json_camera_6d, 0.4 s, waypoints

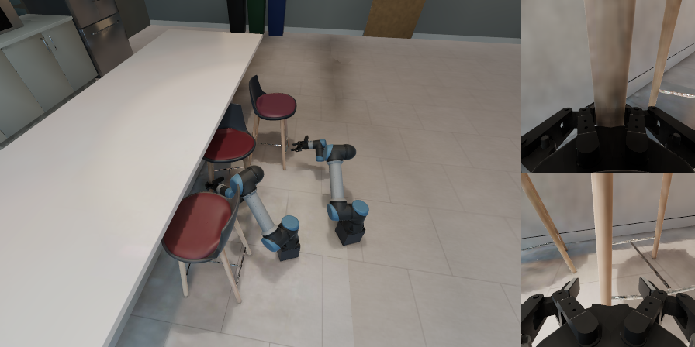R 293 -242 2313, -91 8 41, 29 -61 74, 84. L -401 72 1964, -68 -27 68, 72 -37 58, 15. Camera 1746, 0 -70 -71
{"right": {"position": [0.293, -0.242, 2.313], "rotation": [-0.310, -0.785, -0.536, 0.285, -0.615, 0.736], "gripper": 0.084}, "left": {"position": [-0.401, 0.072, 1.964], "rotation": [-0.100, -0.888, -0.448, 0.725, -0.374, 0.579], "gripper": 0.015}}

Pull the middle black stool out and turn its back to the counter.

{"right": {"position": [0.293, -0.243, 2.313], "rotation": [-0.307, -0.785, -0.537, 0.287, -0.615, 0.734], "gripper": 0.085}, "left": {"position": [-0.392, 0.082, 1.950], "rotation": [-0.103, -0.886, -0.452, 0.701, -0.387, 0.599], "gripper": 0.015}}
